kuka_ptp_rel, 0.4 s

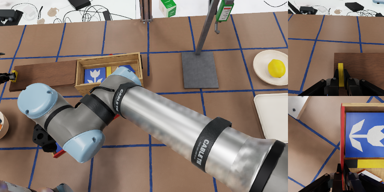R joints 140 -60 83 -113 -91 285, 335 224 139, -1 -1 -100, 83 56 -1, 7. L joints -49 -108 -125 -3 67 29, 600 584 135, 64 5 -77, 8 -100 0, 13. Camera 177 -12 798, 42 4 -91, -2 -100 -5

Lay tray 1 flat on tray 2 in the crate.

R: PTP_REL {A1 -1.77, A2 0.54, A3 -1.41, A4 0.67, A5 0.09, A6 1.21}
R: GRIP(0.2)
L: GRIP(0.0)
